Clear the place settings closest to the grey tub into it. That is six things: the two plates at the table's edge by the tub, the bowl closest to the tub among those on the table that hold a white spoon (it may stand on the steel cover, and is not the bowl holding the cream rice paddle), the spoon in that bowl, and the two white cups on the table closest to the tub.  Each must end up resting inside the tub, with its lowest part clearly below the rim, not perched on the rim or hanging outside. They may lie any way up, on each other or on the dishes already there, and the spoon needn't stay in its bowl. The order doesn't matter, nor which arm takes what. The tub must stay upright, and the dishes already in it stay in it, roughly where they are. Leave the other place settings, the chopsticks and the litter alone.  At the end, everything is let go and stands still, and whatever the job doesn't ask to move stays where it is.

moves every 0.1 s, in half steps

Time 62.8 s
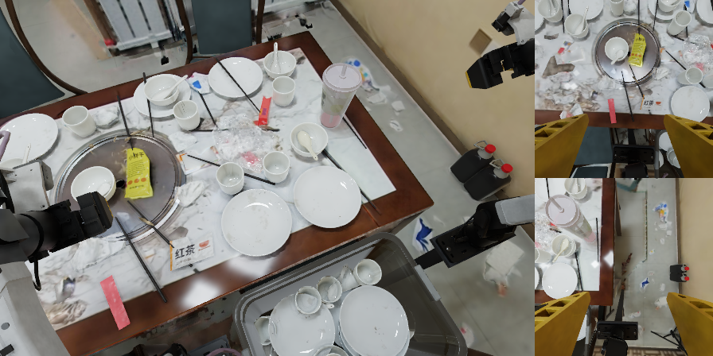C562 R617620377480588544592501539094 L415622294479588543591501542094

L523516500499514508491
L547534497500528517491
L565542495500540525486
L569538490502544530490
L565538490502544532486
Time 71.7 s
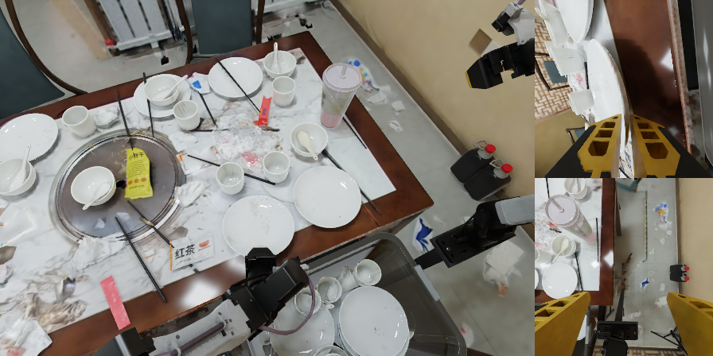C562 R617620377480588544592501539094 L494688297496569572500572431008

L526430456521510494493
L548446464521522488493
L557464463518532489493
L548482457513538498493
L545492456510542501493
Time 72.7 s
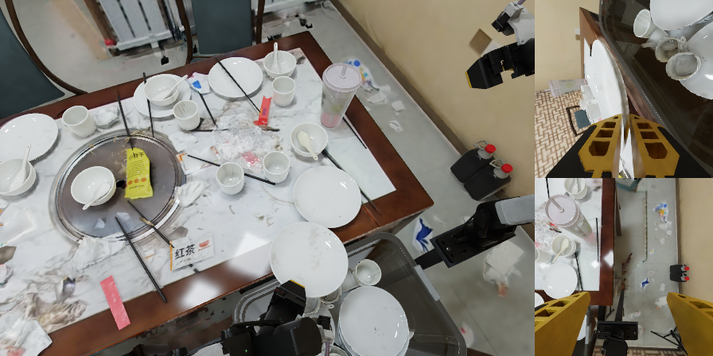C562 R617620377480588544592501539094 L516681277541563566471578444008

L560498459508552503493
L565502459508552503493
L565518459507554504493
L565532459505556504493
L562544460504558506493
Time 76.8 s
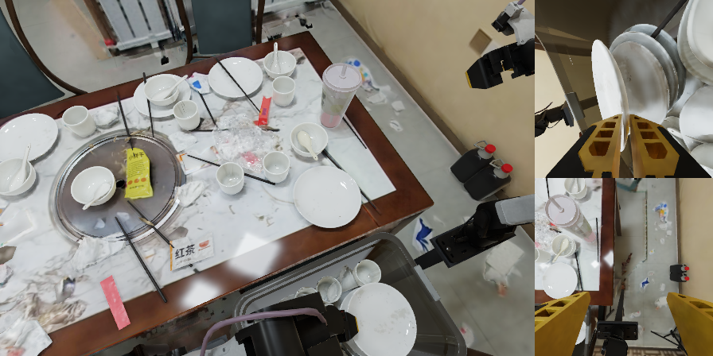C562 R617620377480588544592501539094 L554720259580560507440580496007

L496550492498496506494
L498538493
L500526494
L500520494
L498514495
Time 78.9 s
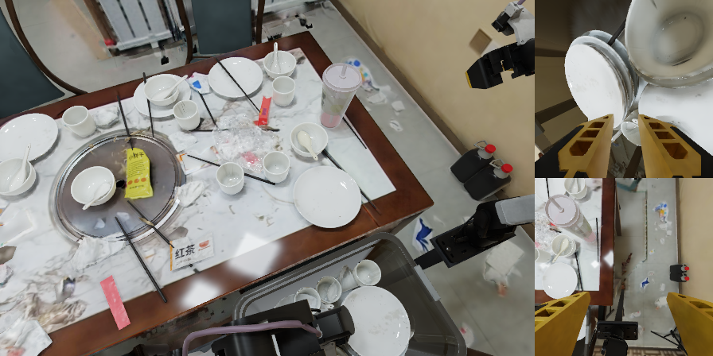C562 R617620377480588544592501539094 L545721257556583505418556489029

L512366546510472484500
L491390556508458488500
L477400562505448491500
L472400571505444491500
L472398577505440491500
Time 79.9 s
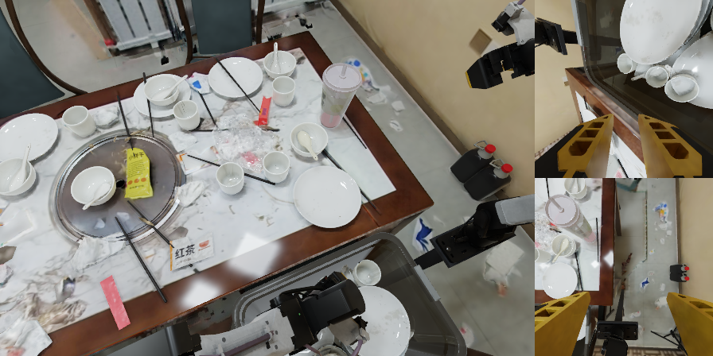C562 R617620377480588544592501539094 L538687280547578541439563451030

L474448595508454488500
L473450597508456490500
L472452594508456490500
L472456594507456492500
L468462593507456492500
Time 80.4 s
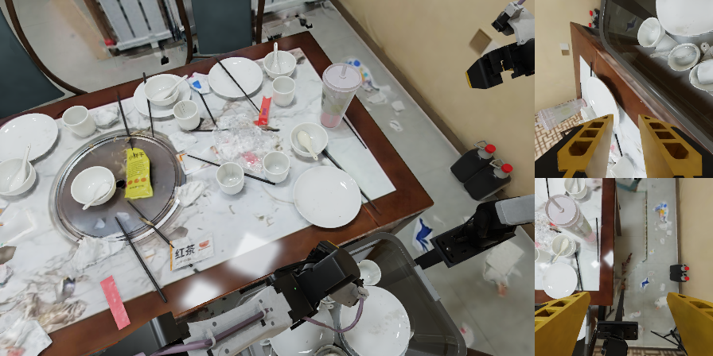C562 R617620377480588544592501539094 L533680297538574555458567439030

L468468593506456494500
L466472588506458496500
L475478566505468498500
L486498546505480498500
L495516532504490499500
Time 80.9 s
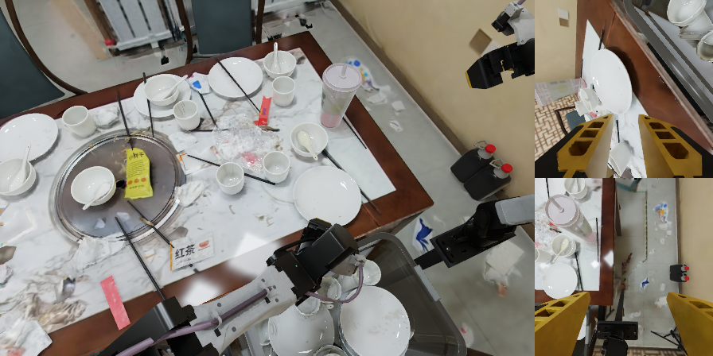C562 R617620377480588544592501539094 L530678309528572563472569433030

L497522527503494499500
L493524521
L492524516
L489526513
L486528510499496504500
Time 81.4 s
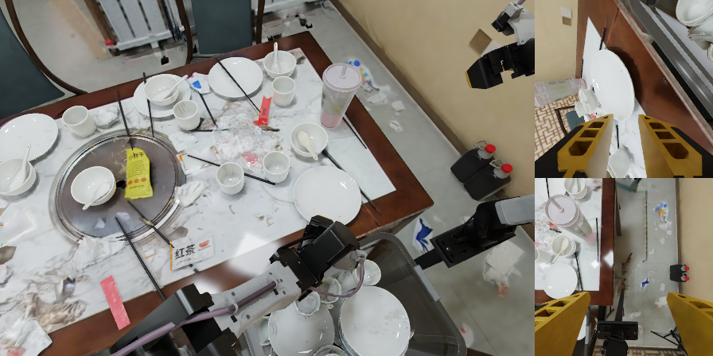C562 R617620377480588544592501539094 L531681312529571565474571434030

L485528507498496506500
L484530505498498506500
L483530507
L483526507
L484522505
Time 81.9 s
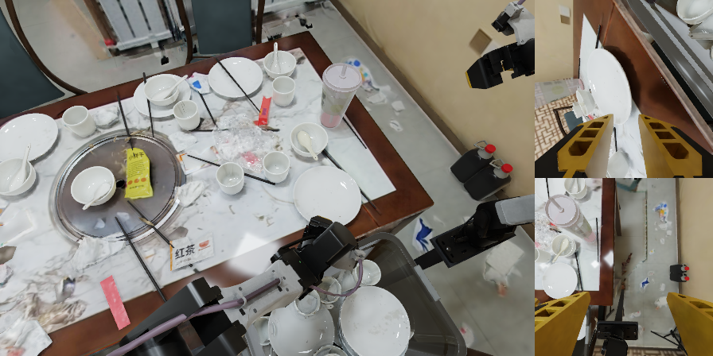C562 R617620377480588544592501539094 L532684313528571565474571434030

L484518503
L484514503
L484514503
L484512503
L484514503
L487512502
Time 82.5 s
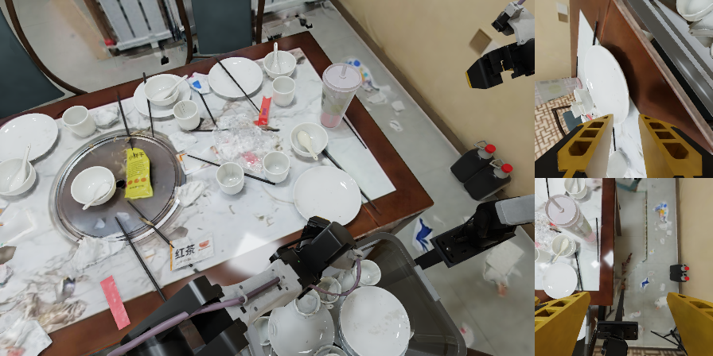C562 R617620377480588544592501539094 L530686313527571565474570433030

L491506501
L496502501
hold
hold
hold
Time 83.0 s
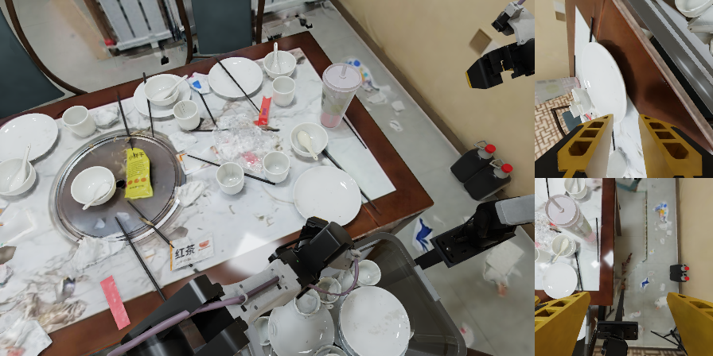C562 R617620377480588544592501539094 L530687313526572564473570433030

L504522508
L506540515
L502552513
L502540513
L509520518
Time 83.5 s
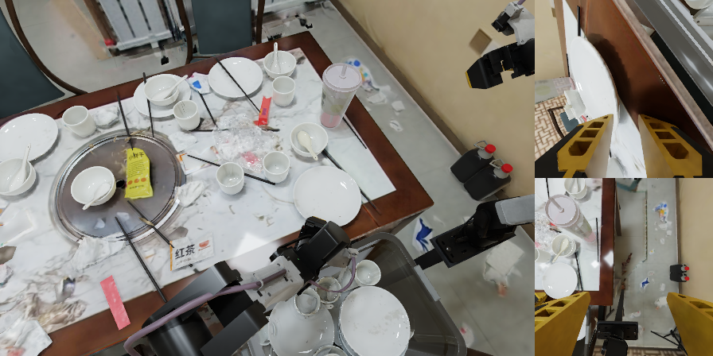C562 R617620377480588544592501539094 L529694316525572565473569433030

L515504524
L522492529
L524492529
L522492522
L521494520501502496492
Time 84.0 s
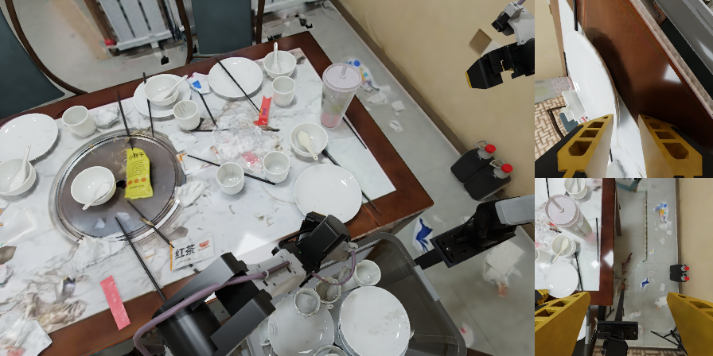C562 R617620377480588544592501539094 L530695319524572565473569433028

L521496520501502496492
L522496522501502496495
L521498520
L518498515
L516496508
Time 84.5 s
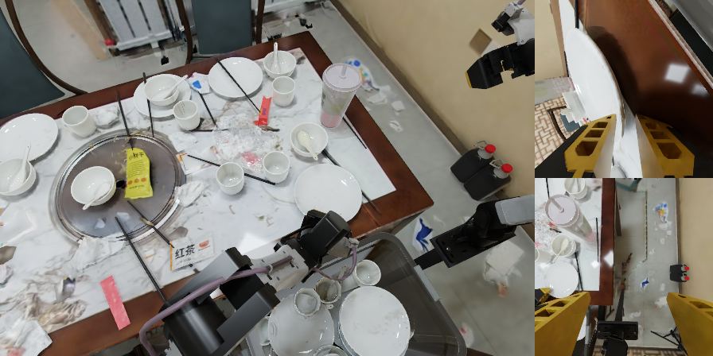C562 R617620377480588544592501539094 L531696322524571566474570434022

L517494506
L515494505
L515494505
L513494505
L509494503
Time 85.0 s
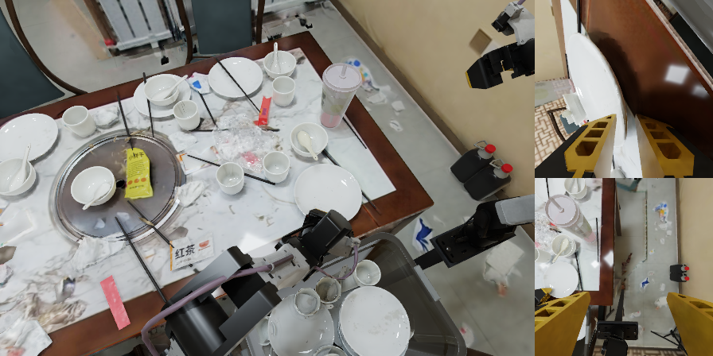C562 R617620377480588544592501539094 L533695323526571565474570434022

L506494502
L502496501
hold
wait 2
L502492505500500500514
L503488510500500500514
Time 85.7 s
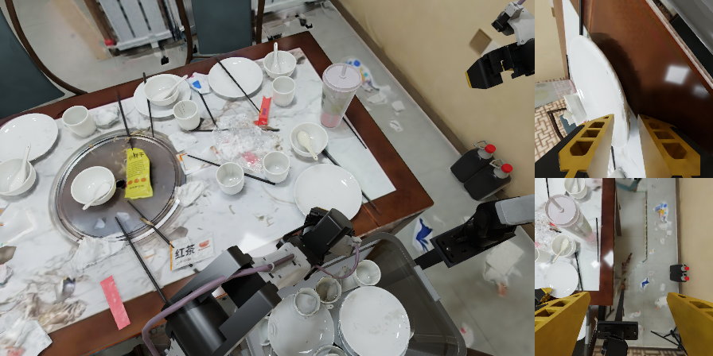C562 R617620377480588544592501539094 L533695323526572565474570433032

L504490508501500498505
L499496504
L497502501500500500487
L497506501500500500488
L497506501500498500494
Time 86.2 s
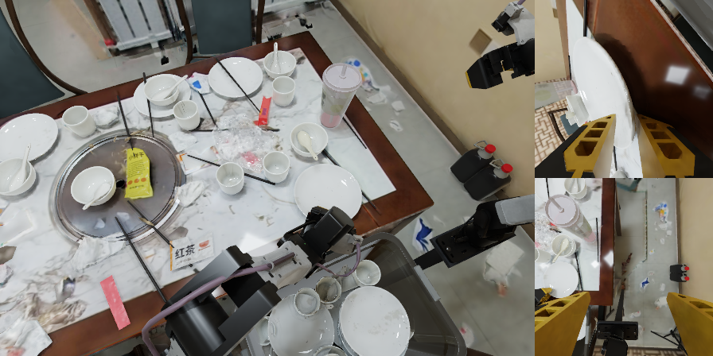C562 R617620377480588544592501539094 L534694323526572565474570433023

L497506501
L497506501
L497504501
L497504501
hold
hold
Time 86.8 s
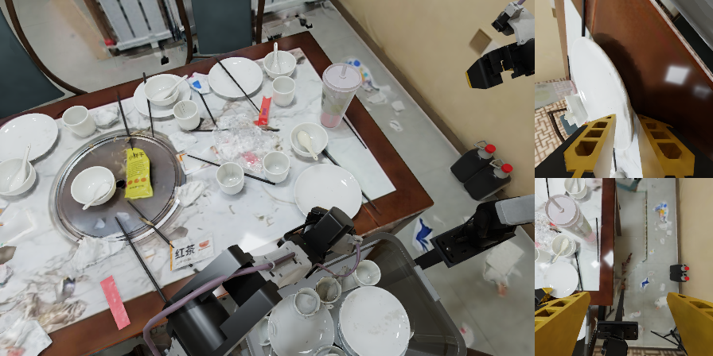C562 R617620377480588544592501539094 L534695324526572565474570433023

hold
hold
L498502499500500500477
L498502499500500500477
L496504499499500502489
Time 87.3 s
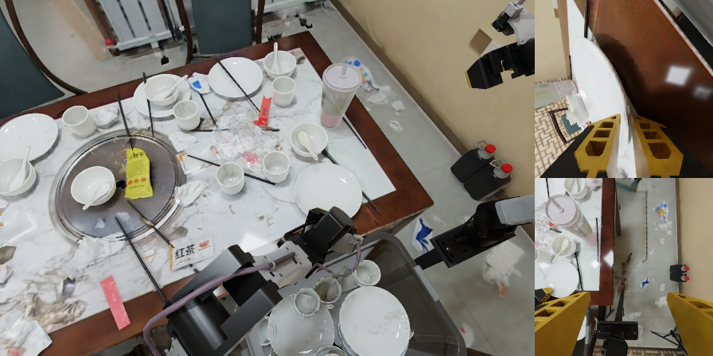C562 R617620377480588544592501539094 L534694324526571565474571434012

L494504498497500501489
L497504497497500501489
R474510495501494503500 L498484474504500499490
R446520490501488503500 L501464454510500497490
R453516488501490503500 L498466457508500496490
R458510486503492503500 L505440455511500493490
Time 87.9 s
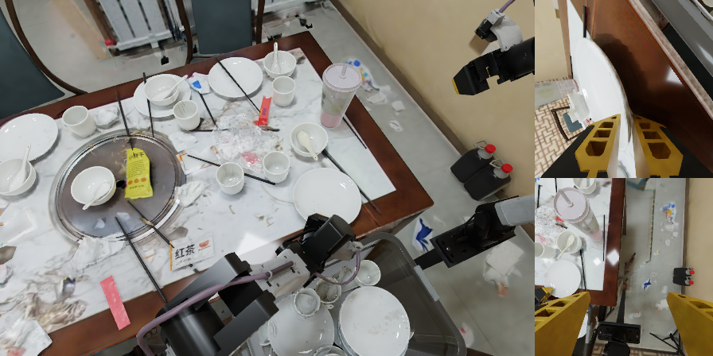C562 R610623376477588542589502545094 L533693319526570566474571435011

R460506488505494504500 L508418458516500491490
R452510486505492504500 L510400457520500490490
R442518484505490504500 L514410460518504489490
R434522484505488504500 L511432462514510490492
R428522482504486506500 L511444462511514491492
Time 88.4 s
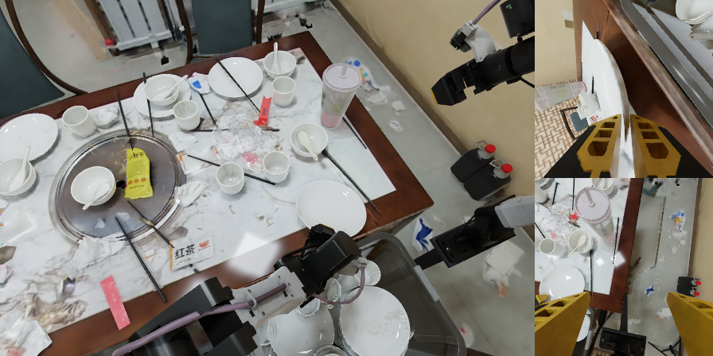C562 R597628374470586541584503554094 L533687310529568567471573438009

R428522482504486506500 L515438463512516489492
R428522482502486505500 L524430462515520488492
R429524480503486503500 L526428460515522488492
R427526484503488503500 L526432460513524487492
R425532485501488503500 L526434460513524487492
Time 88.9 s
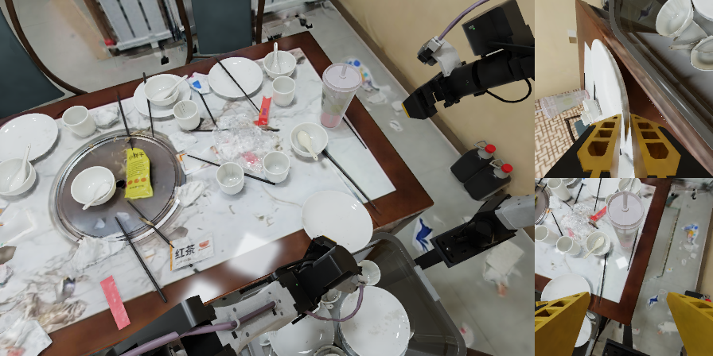C562 R581632371461583539576504565094 L534684302537568563465574442009

R424536487501488503500 L526436460513524487492
R424538487499486502500 L529436459513526487492
R425538485500486500500 L527438458513526487492
R423536484500486500500 L528440457513526487492
R423536484502484501500 L529442457511526487492
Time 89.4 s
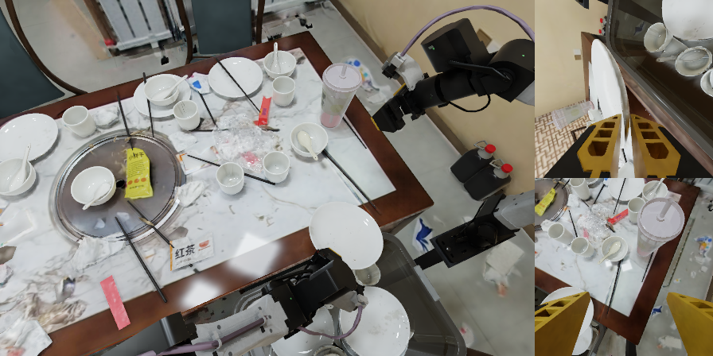C562 R564638368454581535566505575094 L536681293547567557457574448009

R425536485502484501500 L530444455511526487492
R425538485502484501500 L530448455511526487492
R424540482502484501500 L529450453511526487492
R422540482500484500500 L530452455511526487492
R422540482500484500500 L530450455512526485492
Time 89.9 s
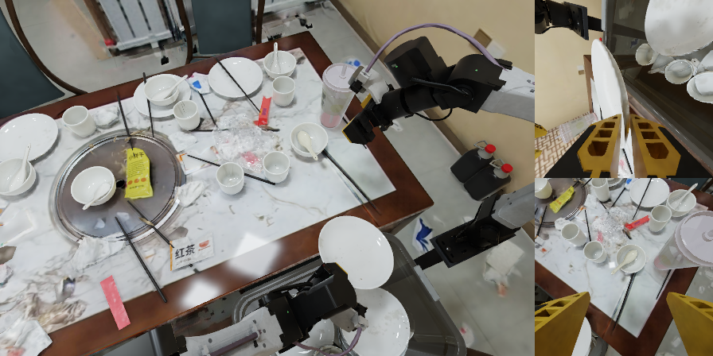C562 R548644365448580530557506582094 L539681285554567550450574455009

R421536484502482501500 L532450456510528484492
R417528482503482503500 L533452454510528484492
R414520481505480504500 L533462454510528484492
R410514484506478506500 L532468456510528484492
R408506485508478509500 L529478459509528486492
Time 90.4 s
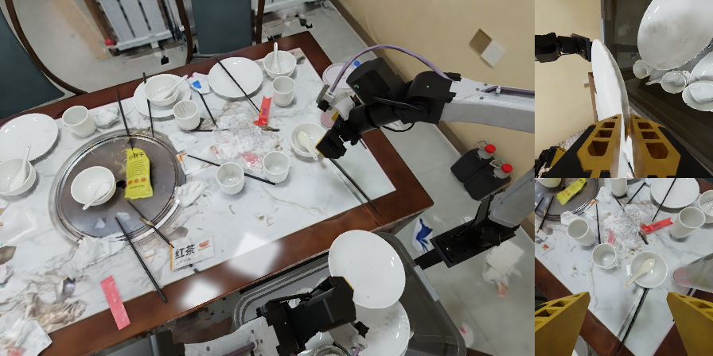C562 R533653362445580525548505588094 L542682277563566542446576463009

R407506483508476509500 L527486463508528488492
R405508480506476508500 L527494463508528490492
R403510480506474508500 L525506464505528491492
R403510480506474508500 L523514464504528493492
R404510478506474508500 L523514464504528493492
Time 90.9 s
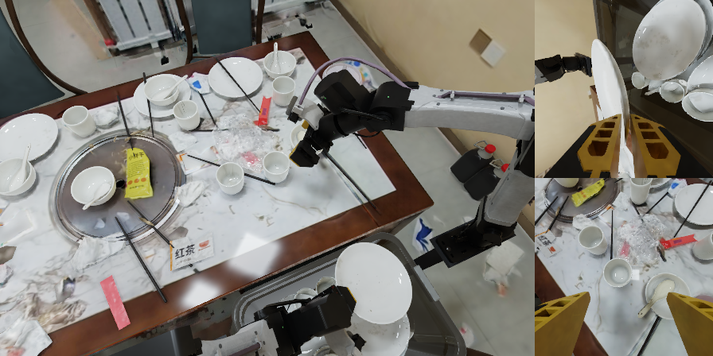C562 R516659359440578519536505593094 L544687272569564534443577471009

R405510476506474508500 L525512464505528491492
R405510476508474509500 L527510465505528491492
R402510477507474511500 L525512464505528491492
R403512475507474511500 L525514464504530493492
R403514475506474508500 L525514464504530493492
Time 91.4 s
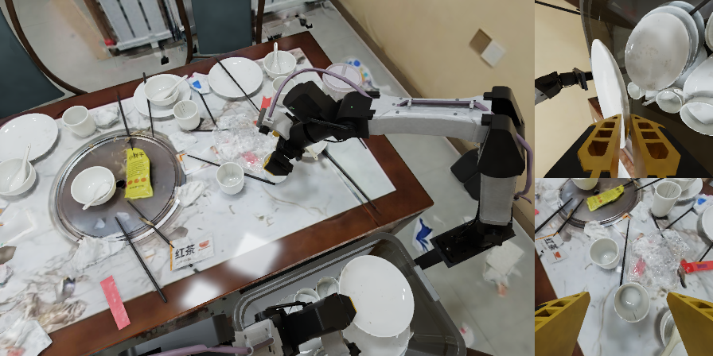C562 R499664356436575513523503597094 L546694268573563524440577479009

R405514474506472508500 L527514463505530491492
R434506477504478506500 L523500470505524491492
R442508478504480506500 L522498472504522493492
R444506479504482506500 L524496472503522491492
R439508479504482506500 L526496473504522489492
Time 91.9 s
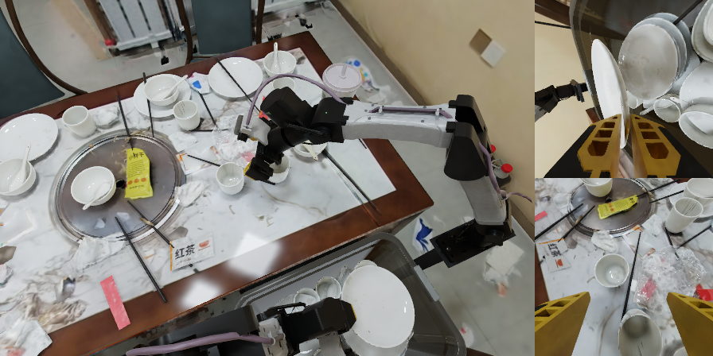C562 R486667355432573508513502599094 L548700265575564517438577485009

R457510479501484503500 L523490476503518491492
R463508479501486503500 L522486478503516491492
R464504481501486503500 L524482481504516489492
R462502481503486503500 L524482481504516489492
R467506480503486503500 L524482481504516489492
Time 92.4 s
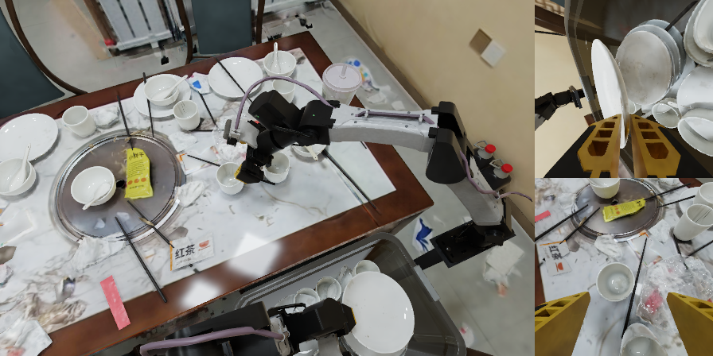C562 R480669354431572505508501600094 L548703263576564513437577488009

R470508481501488503500 L525480483504514489492
R472506482501488503500 L525480483504514489492
R472506482501490503500 L525480483504514489492
R472506482501490503500 L527478484505514487492
R479504482501490503500 L526474486505512487492
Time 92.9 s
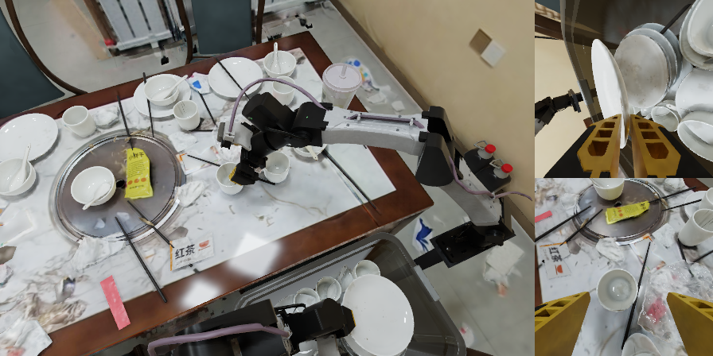C562 R476670353430572503505501600094 L548705262576564511436577490009

R484504484502492501500 L525472488505510487492
R488502485502492501500 L525470488504510489492
R487500487501492503500 L525470488502510488492
R488502485501494503500 L524470487502510488492
R490502486502494501500 L522470491502508488492
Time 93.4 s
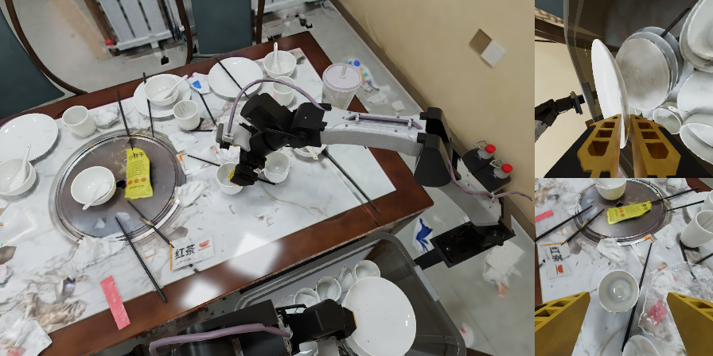C562 R476670352430572502504501600094 L549705261577563509437578492009

R491502489 L521474494503506491492
R494500494 L515478499503502492492
R499500497 L514480503503500492492
L511482506502500494492
L509484505
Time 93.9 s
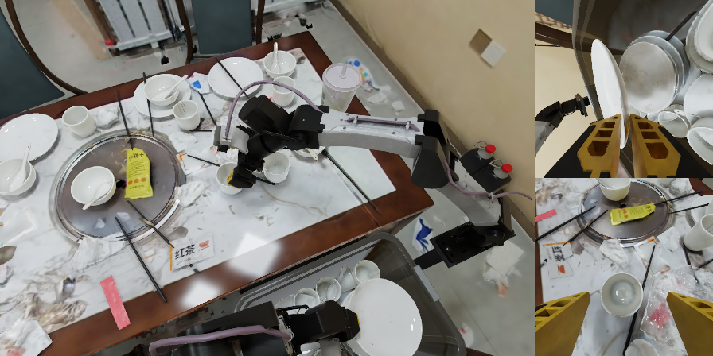C562 R475670351430571501502500600094 L551703260579561508440580494009

L505488504
L499496502
L496504501
L496506501
L497504501
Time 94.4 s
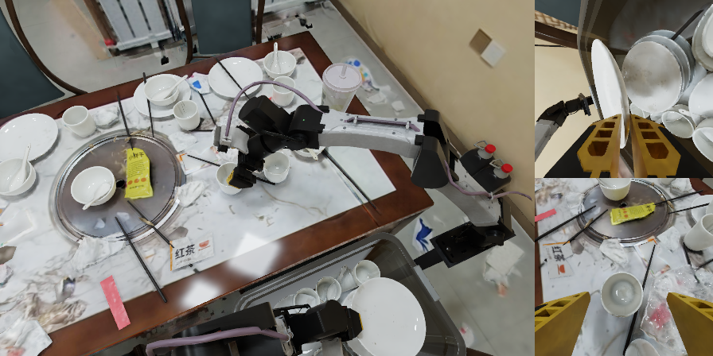C562 R475671351430572501502500600094 L552701260580560508441580494009

L497504501
L497504501
L497504501
L497504501
L497504501
hold
R494514494 L501528498
R486528487 L504552495
R481548483 L503578492
R478564484 L496594488496498511492
R486552491 L495570490497498509492
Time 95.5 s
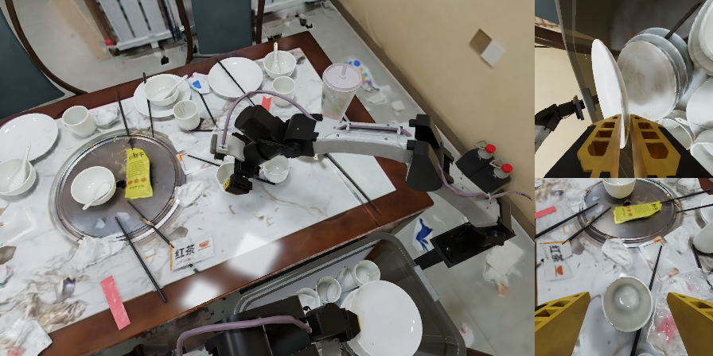C562 R472676348430571500500500600094 L553711259580560507441580495009

R494548498 L499554496
R497540503 L502546501
R499542502 L502550501
R502548501498504495500 L492554497498496506492
R504550499498504495500 L491548497498496506492
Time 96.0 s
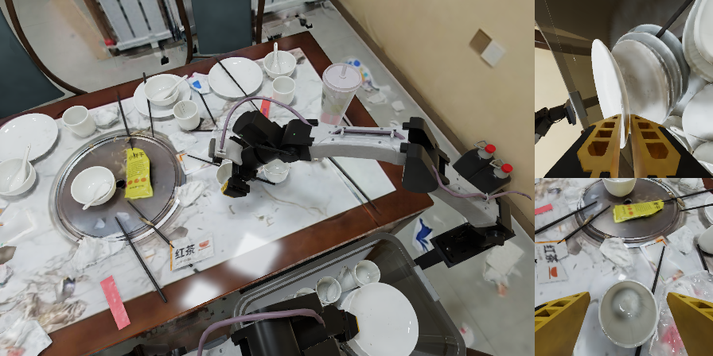C562 R470679348428570500500499600094 L554718259580559507441581495009

R504548499498504495500 L493540496498496506492
R504546499498504495500 L495536496
R504544499498504495500 L495534496
R506544500496504494500 L492534497
R507544498496504492500 L491536497
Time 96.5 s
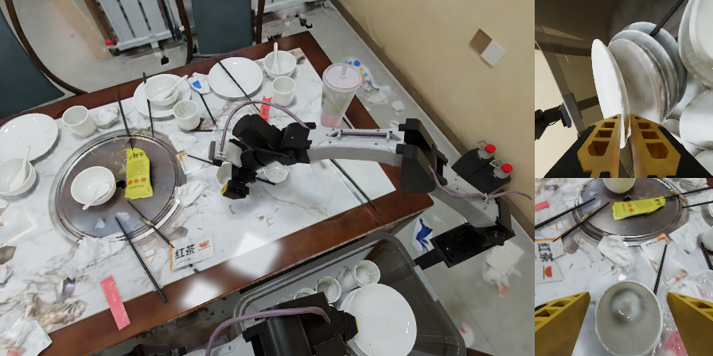C562 R469682349428570500500499600094 L554722259580559508441581495009

R507540498496504492500 L491530497
R506534500498504495500 L491524497
R504528499498504495500 L491518497
R506524500497504497500 L491518497
R504524499 L491516497
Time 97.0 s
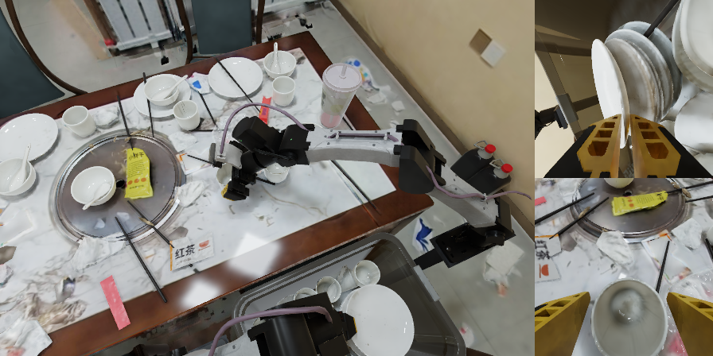C562 R470684348429570500500500600094 L554724259580560508441580495009

R506522500 L492510497
R504516499 L494510498
R503508499 L494508500
L494508500
L494508500
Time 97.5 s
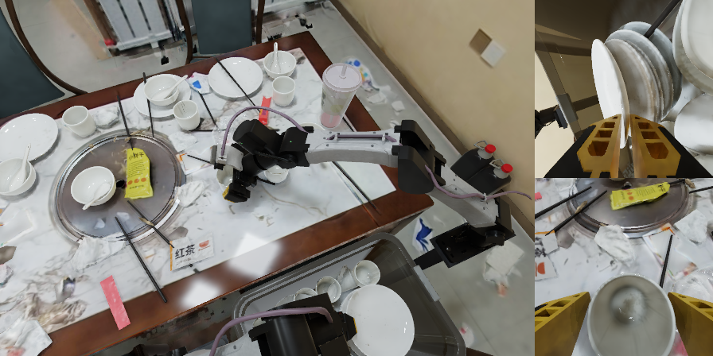C562 R470686348430571500501501600094 L554724259580559508441580494009

L494508500
L494508500
L494508500
L494508500
L494506500
L494506500
L494506500
L494506500
L496506501
L496506501
L496504499
L496504499
L496504499
L496504499
L496504499
L496504499
L496502499
L496502499
L496502499
L496502499
L496502499
R500498500500500500464 L498502499500500500514
R499498502500500500464 L498502499500500500514
R500498500500500500483 L500498500501502498511
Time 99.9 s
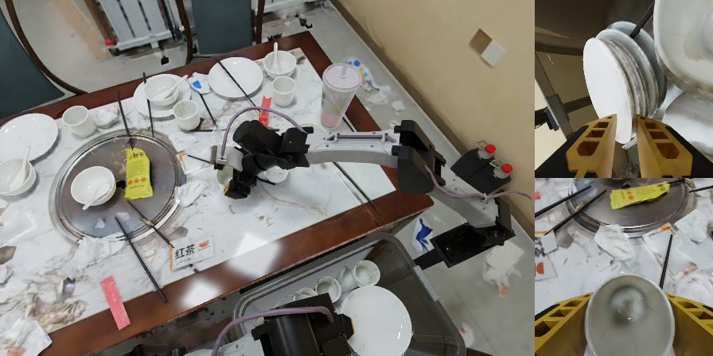C562 R470687348430571501502501600072 L552727259577563508437578493021

R499498502500500500487 L514480503503502492500
R500498500500500500487 L514482503503502492500
R500498500500500500486 L514482503503502492500
R504470499 L506482502501502504500
R507440498 L496484499499502515500
R509410499 L492480499499502521500
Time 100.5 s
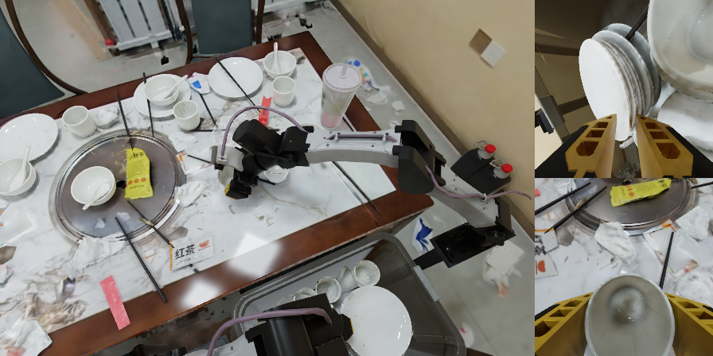C562 R471687348432573500502501600073 L550727258574567507433574492021

R504408499 L499480502502502511500
R509384499504500512490 L501478504504502514500
R518358498505500516490 L494484504501502522500
R525346496505500516490 L499478504504502520500
R527366488505500516490 L518440508507502504508
